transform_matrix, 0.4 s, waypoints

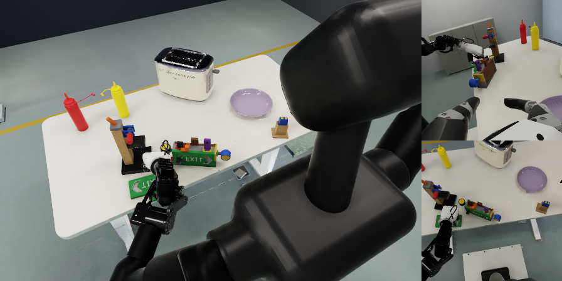R 438 -361 223, 17 97 -18, 95 -21 -23, 29, tips -21 116 185, -22 167 203, -34 117 152, -55 123 145, -76 129 139. L 431 171 33, 1 -15 -99, 98 -17 3, 15, tips 21 137 171, 23 189 182, 30 145 130, 52 150 125, 74 154 119. Camera -105 274 811, 58 -31 -75, -47 -88 0
right matrix: 0.262 0.949 0.173 0.438 0.128 -0.212 0.969 -0.361 0.957 -0.232 -0.177 0.223; gripper: 0.029; thumb: -0.021 0.116 0.185; index: -0.022 0.167 0.203; middle: -0.034 0.117 0.152; ring: -0.055 0.123 0.145; little: -0.076 0.129 0.139
left matrix: 0.175 0.984 0.008 0.431 0.974 -0.172 -0.148 0.171 -0.145 0.034 -0.989 0.033; gripper: 0.015; thumb: 0.021 0.137 0.171; index: 0.023 0.189 0.182; middle: 0.030 0.145 0.130; ring: 0.052 0.150 0.125; little: 0.074 0.154 0.119

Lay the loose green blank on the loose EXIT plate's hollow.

right matrix: 0.264 0.949 0.173 0.438 0.128 -0.212 0.969 -0.361 0.956 -0.234 -0.178 0.223; gripper: 0.036
left matrix: 0.135 0.991 -0.017 0.423 0.981 -0.136 -0.136 0.173 -0.137 0.002 -0.991 0.022; gripper: 0.000; index: 0.023 0.188 0.182
